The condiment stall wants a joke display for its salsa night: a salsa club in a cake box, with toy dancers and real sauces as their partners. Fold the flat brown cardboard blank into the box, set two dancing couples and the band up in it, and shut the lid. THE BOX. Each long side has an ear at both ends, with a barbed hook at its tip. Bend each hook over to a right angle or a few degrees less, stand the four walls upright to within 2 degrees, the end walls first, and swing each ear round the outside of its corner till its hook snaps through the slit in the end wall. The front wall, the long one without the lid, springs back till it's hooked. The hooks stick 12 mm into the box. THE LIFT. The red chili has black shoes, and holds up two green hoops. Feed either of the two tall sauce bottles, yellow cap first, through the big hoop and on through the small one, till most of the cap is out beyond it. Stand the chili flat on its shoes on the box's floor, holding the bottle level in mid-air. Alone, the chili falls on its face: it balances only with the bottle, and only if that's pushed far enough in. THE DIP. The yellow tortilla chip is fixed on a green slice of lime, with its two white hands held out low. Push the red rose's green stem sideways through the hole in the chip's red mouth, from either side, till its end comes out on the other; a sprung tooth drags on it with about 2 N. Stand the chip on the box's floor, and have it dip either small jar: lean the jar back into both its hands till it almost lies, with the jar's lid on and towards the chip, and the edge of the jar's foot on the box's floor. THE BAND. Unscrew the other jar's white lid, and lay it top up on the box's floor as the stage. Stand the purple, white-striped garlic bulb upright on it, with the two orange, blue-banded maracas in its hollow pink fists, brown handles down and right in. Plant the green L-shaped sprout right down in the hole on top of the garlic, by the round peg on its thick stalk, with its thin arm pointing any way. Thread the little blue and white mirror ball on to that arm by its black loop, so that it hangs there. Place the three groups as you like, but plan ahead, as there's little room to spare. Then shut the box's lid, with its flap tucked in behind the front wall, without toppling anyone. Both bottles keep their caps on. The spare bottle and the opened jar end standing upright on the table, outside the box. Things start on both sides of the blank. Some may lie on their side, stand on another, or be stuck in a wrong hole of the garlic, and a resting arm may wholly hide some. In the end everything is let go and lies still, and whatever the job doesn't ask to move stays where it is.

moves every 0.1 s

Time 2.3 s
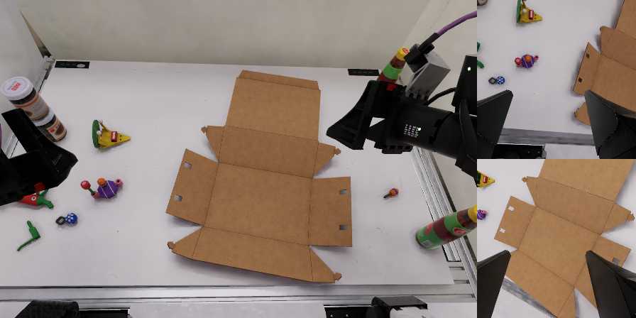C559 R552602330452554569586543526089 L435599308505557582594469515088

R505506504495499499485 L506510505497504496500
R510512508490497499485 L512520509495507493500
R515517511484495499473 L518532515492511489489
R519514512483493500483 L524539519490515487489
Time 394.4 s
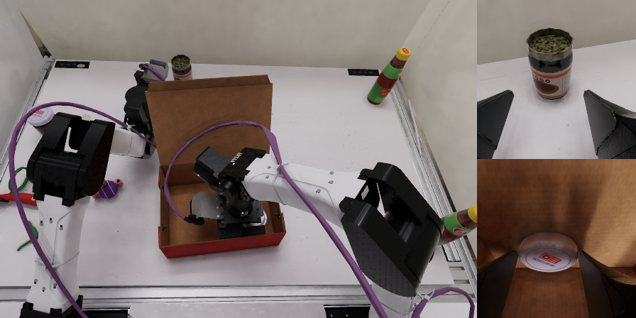C559 R515674309503600499492501600071 L464659411527498596596497473086

R498502501
R498497501
R499492502
R499484502
R499476502
R498461502
R496446502
R496432503502500503500
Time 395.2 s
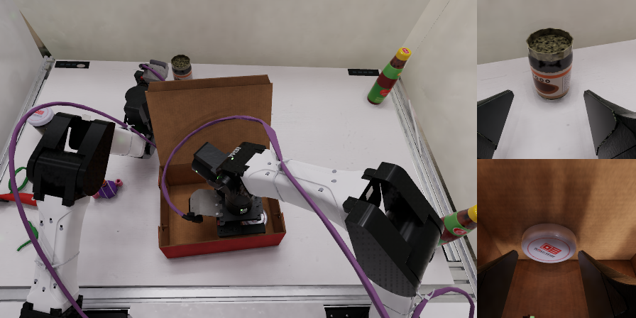C559 R515669310503600498492502600071 L464659411527498596596497473086

R498425502502500503500
R502425499
R505429497
R508442494
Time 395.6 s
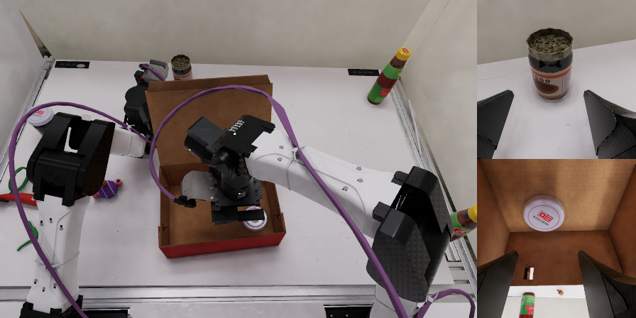C559 R512652311501600500492500600071 L464659411527498596596497473086

R509452494
R509465494
R507472495
R505477497
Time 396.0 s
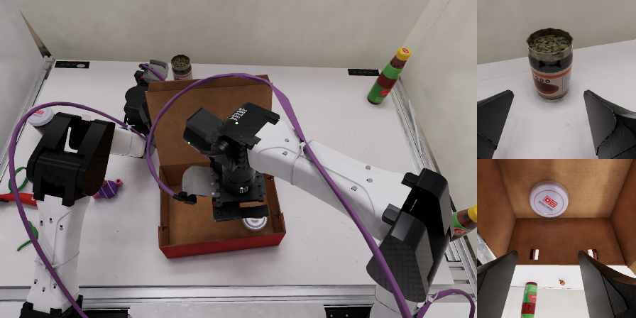C559 R514647310503600498492502600071 L464659411527498596596497473086

R503479498
R502479500503501502500
R501479501503501503500
R501479501503501503500
R501479502503501503500
R501479502503501503500
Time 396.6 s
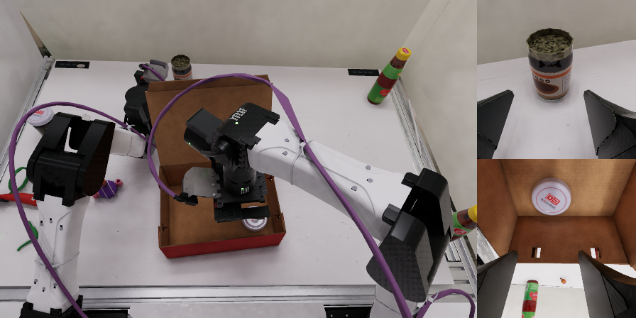C559 R515647310504600497492503600071 L464659411527498596596497473086

R501479502503501503500
R501480501503501503500
R500480501503500503500
R500480501503501503500
R501480502503501503500
R501480502503501503500
R501480502503501503500
R500480501503501503500
R501480501503501503500
R501480502503501503500
R501480502503501503500
R501480502503501503500
R500480501503501503500
R501480502503501503500
R501480501503501503500
R501480502503501503500
R501469502503504505500 L498485498499500502500
R503458503503507506500 L496471496498501503500
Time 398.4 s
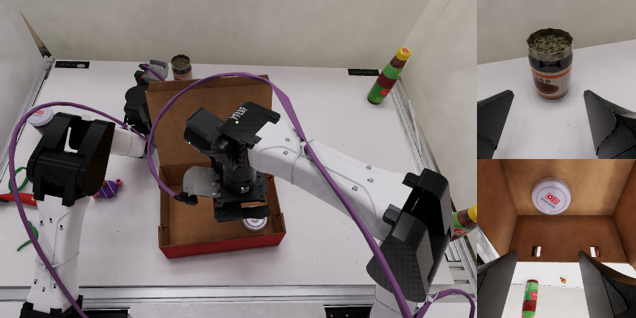C559 R514646310503600497492503600071 L464660411527499596596497473086

R503458504502514510488 L488467486494504509500
R506463504500520513488 L479461477492507515500
R510471503498525514491 L472462469490510519500
R510472503498528515500 L470471466488512522500
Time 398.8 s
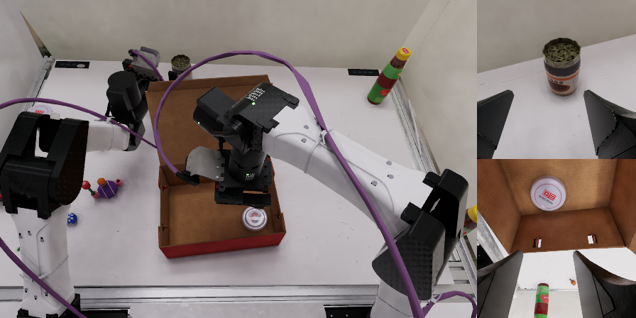C559 R515640312494600496507504600060 L457649407530508595595505470086

R508472501499528516488 L473487462484514523500
R508474499498529516488 L476500458481515524500
R508475500498529517491 L477507456479517523500
R508474502498529517500 L476508454478517523500
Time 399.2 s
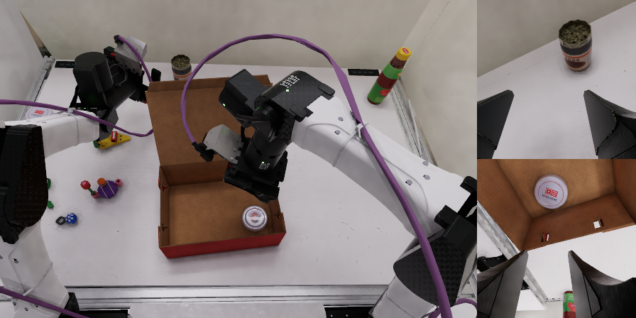C559 R518636313482598496531510595048 L447644398535526590589519459086

R508473503498529517488 L475508454478518522500
R508472504498529517488 L475505454478519521500
R509471503498529516491 L477501456479520519500
R511470503498529516500 L477500455480521518500
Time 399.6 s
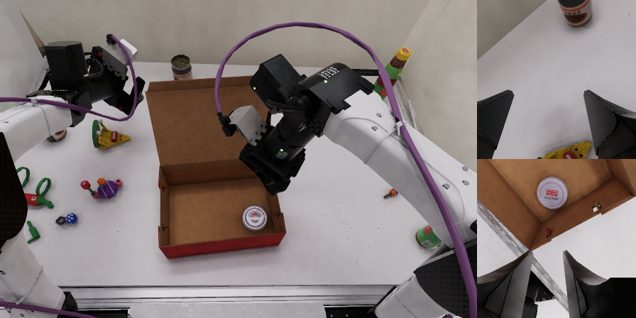C559 R521632315470595499553518583036 L437646389539549578579526444086

R512469503499529516488 L478502454479521517500
R513469503499529516488 L478505452478522516500
R513468503499529516491 L479507453478523514500
R513467503499529516500 L480512454477523513500
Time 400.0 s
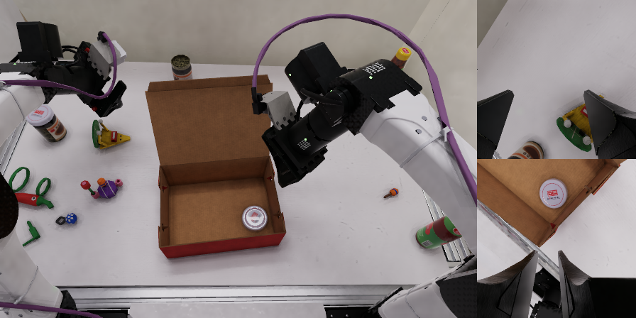C559 R526626316460591506571527566024 L427642382539566564565530430086

R514468503500529515500 L481523455475524512500
R515468502500529515500 L482534455473524511500
R515469501501529515500 L484537456472525510500
R514470501502528515500 L484534457473525509500
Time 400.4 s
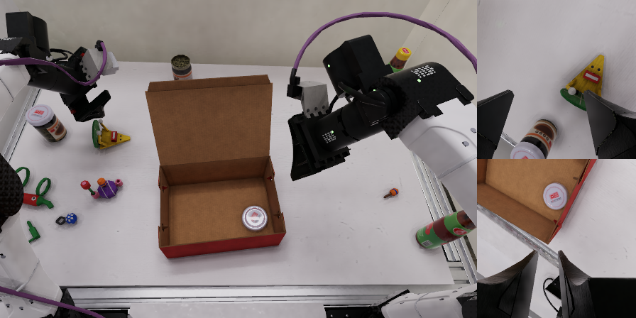C559 R532620317453587516582536544024 L418647376539581544547524415086

R509475501502521512500 L491524463479520505500
R506478502503518511500 L492522465481518505500
R504481502503515509500 L493520467482516504500
R505483502503514509500 L492517473483516504500
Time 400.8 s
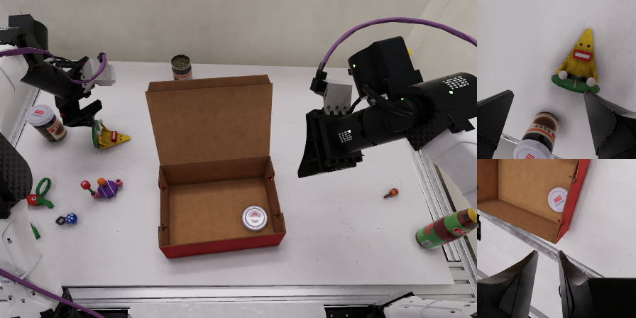C559 R535617317451584523586542530024 L414651372539588528531516406086

R504483502504512507500 L493516475485512503500
R503483503505509507500 L495516473485511502500
R501485502505508506500 L496514472486510502500
R502486503504507505500 L496512476487510501500
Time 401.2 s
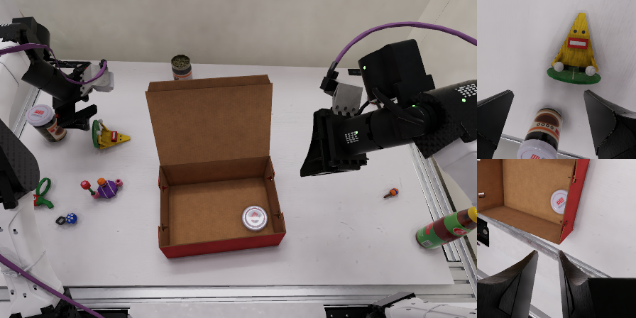C559 R535616316450582526586545524024 L411653371537591520522512403086

R502486502504507505500 L496513477487509501500
R502485503505506504500 L497512477487507500500
R502486503505505504500 L498511476487506500500
R502486503505504503500 L499510476488506500500
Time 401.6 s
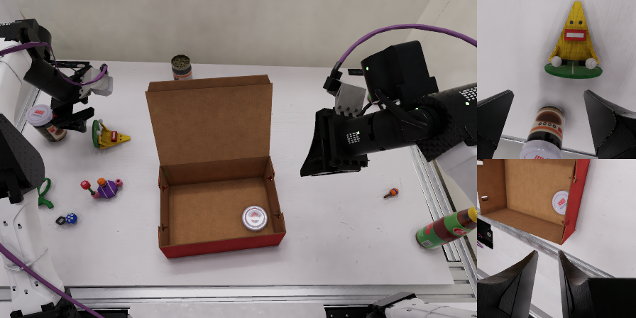C559 R536616316449582528586546522024 L409655370536592514517509402086

R502487503505503503500 L500508478489505499500
R502488503505503503500 L501507479490504499500
R502488503505503503500 L502506480491503498500
R502488503505503503500 L503505480491502498500
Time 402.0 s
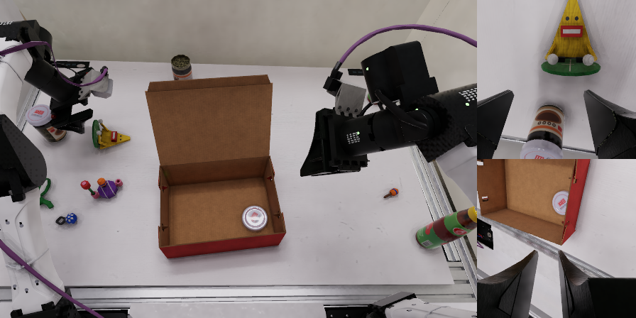C559 R535616316449582528586546522024 L408656370535593512514507401086

R502487503505503503500 L503505481491502498500
R502487503505503503500 L503505481491502498500
R502488502504502502500 L503505482492502498500
R501490502503502502500 L503506482491501498500
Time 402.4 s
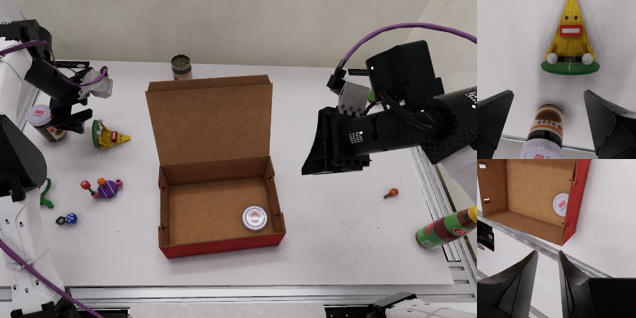C559 R536615317449581530586547521024 L408656370535593511514507401086

R501492502503502502500 L503506482491501498500
R501492502503502502500 L503506482491501497500
R501492502503502502500 L504506482492501497500
R501492502503502502500 L504506481492501497500
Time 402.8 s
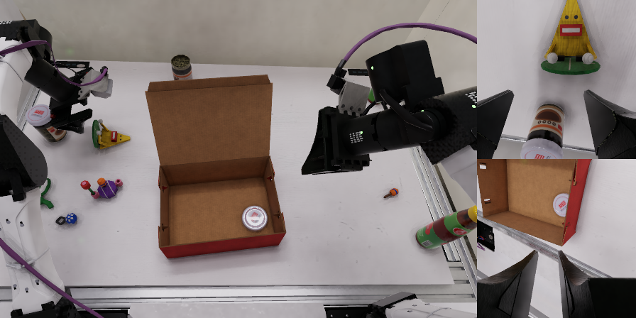C559 R536615317449580530586547521024 L408656369534593511514507401086

R501492502503502502500 L504506481492501497500
R501493501 L504505482492501497500
R500495501 L503502484493501498500
R499497501 L503502484493501498500
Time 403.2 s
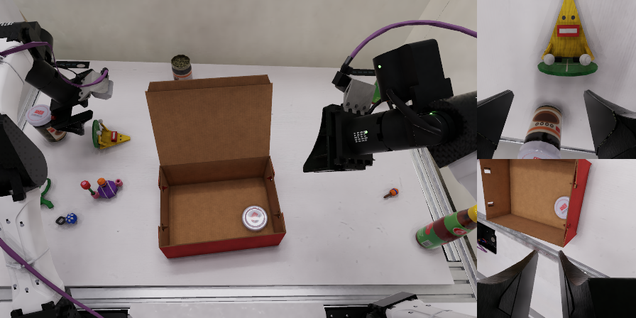C559 R536613317448579533586547521024 L408657369535593510514506401086

L503502484493501498500
L503502484493501498500
L503502484493501498500
L503502485494501498500
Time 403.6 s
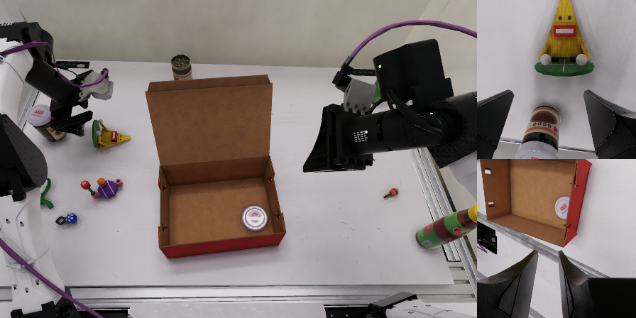C559 R536613317448579533585548521024 L409657368535593508513504401086

L503502488495501498500
L502502491496501498500
L502502493497501498500
L502502494497500498500
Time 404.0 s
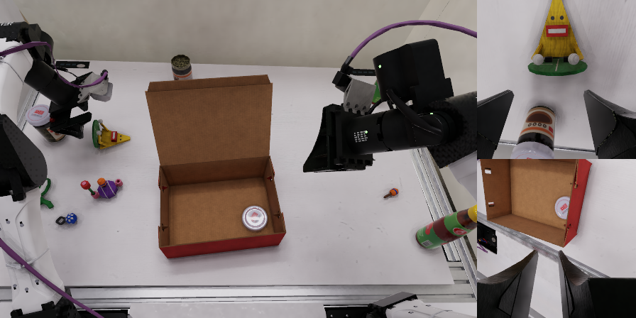C559 R536613317448579533585548521024 L409657366536593506513501401086

L502502495
L502502496
L502502496
L502502496
L502502497
L502502497
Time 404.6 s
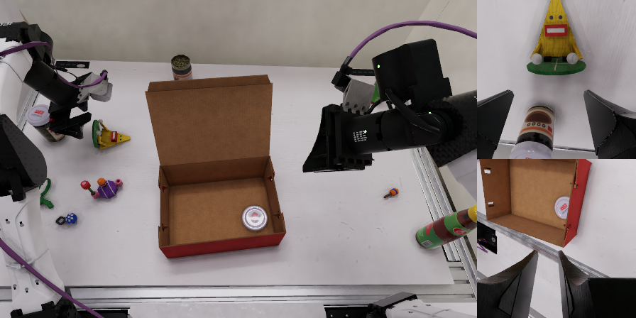C559 R536613317448579533585548521024 L409657366536593505513501401086

L502502497
L503502497
L503502496
L502502497
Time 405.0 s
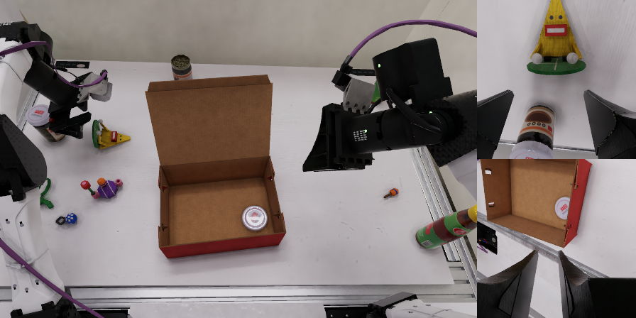C559 R536613317448579533585548521024 L409656366536593505513501401086

L502502497
L502502497
L503503497
L503503496
L502503497
L502503497
L502503497
L502503497
L502503497
L503503497
L503503497
L503503497
L503503497
L503503497
L503503497
L503503497
L503503497
L503503497
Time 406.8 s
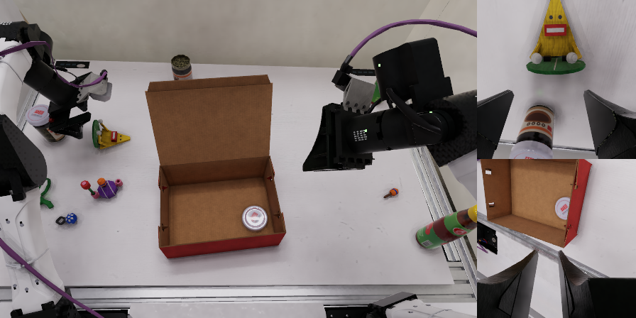C559 R536613317448579533585548521024 L408656365536593505513500401086

L503503497
L502502498
L502500499
L502499500
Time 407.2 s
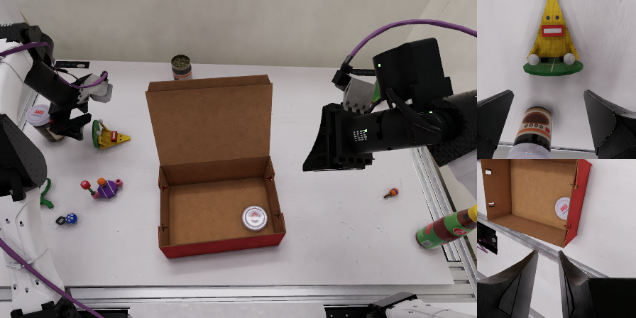C559 R536613317448579533585548521024 L409657365536593504513499401086

L502499500
hold
hold
hold
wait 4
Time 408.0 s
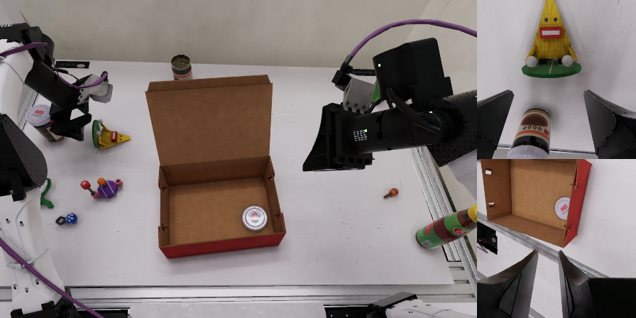C559 R536613317448579533585548521024 L409657364537593503513498401086

L500499501
hold
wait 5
L504507502501500501500
L508513502
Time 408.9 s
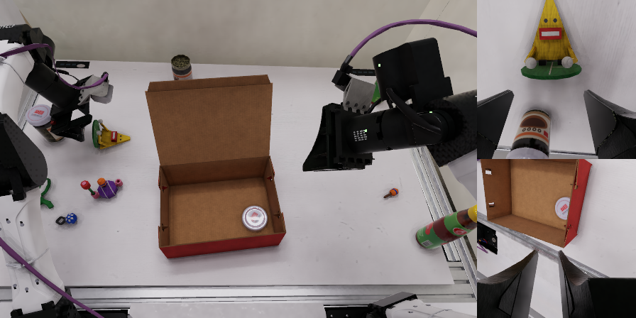C559 R536613317448579533585548521024 L409660364538593502513497401086

L509512503503500501500
L509504508506500502500
L508495512509500502500
L510489513509500503500
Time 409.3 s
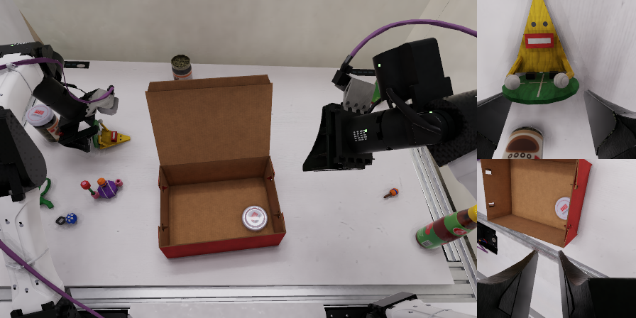C559 R536613317448579533585548521024 L410668362538593500513494401086

L510486512508500502500
L510487510507500502500
L509490508506500502500
L509490506505500502500
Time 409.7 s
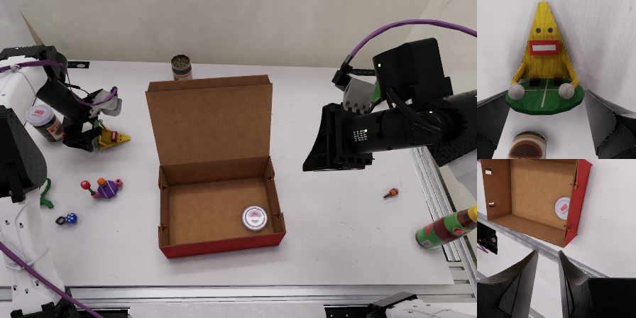C559 R536613317448579533585548521024 L411670364538593502514496401086

L509490507505500502500
L510489508506500502500
L509489507505500502500
L507486506505500502500
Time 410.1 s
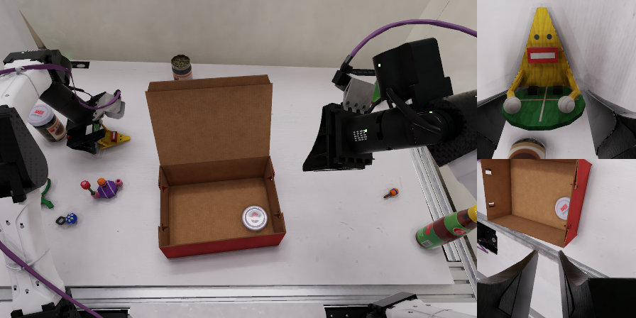C559 R536613317448579533585548521024 L412672364537593502514496401086

L506483507505500502500
L505483506505500502500
L506483506505500502500
L506483506505500502500
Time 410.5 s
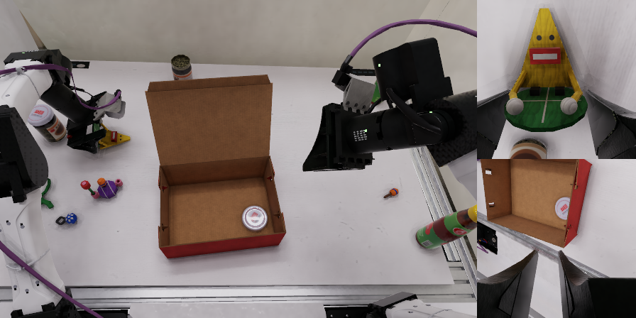C559 R536613317448579533585548521024 L412672364537593502514497401086

L506482505505500502500
L506482505504500501500
L506482505504500501500
L506482505504500501500
L506482505504500501500
L506482505504500501500
L506482505504500501500
L506482505504500501500
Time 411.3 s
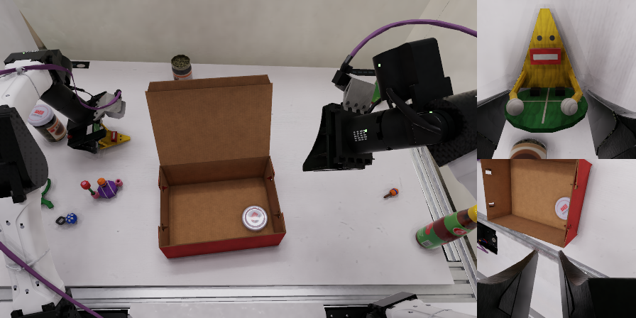C559 R536613317448579533585548521024 L412672364537593503514497401086

L505482505504501501500
L504485504504501501500
L501490503
L500497500
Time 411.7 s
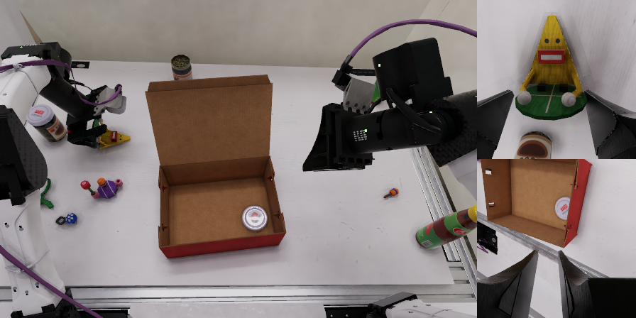C559 R536613317448579533585548521024 L414667366537593506513501401086

hold
hold
hold
L499501499499500501460
L499501499499500501460
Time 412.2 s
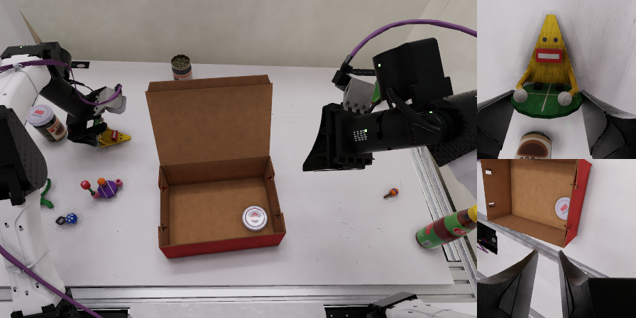C559 R536613317448579533585548521024 L414667366537593506513501401076

L499501499500500501460
L500501499499500501460
L499501499499500501460
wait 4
L499486499
